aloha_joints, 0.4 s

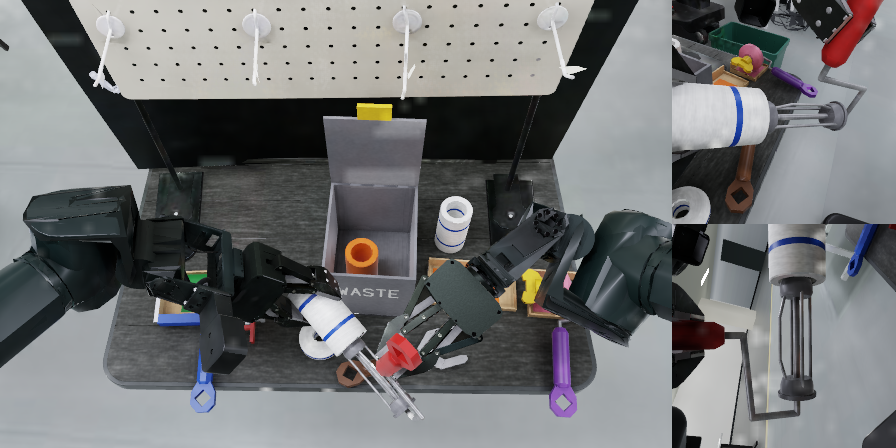R joints -70 -37 110 -75 127 42 -68, 347 -32 248, -57 75 -33, -73 -65 -22, 22. L joints -53 41 -75 -72 -22 -49 -30, 442 61 179, 1 -76 -65, -31 61 -72, 50. Camera 145 -1 865, 52 5 -85, 1 -100 -5
[-0.932, 0.719, -1.311, -1.260, -0.381, -0.852, -0.526, 0.47, -1.229, -0.650, 1.920, -1.300, 2.219, 0.734, -1.186, 0.21]

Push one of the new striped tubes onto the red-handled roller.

[-0.913, 0.732, -1.309, -1.316, -0.386, -0.810, -0.530, 0.08, -1.229, -0.650, 1.920, -1.301, 2.218, 0.733, -1.186, 0.00]
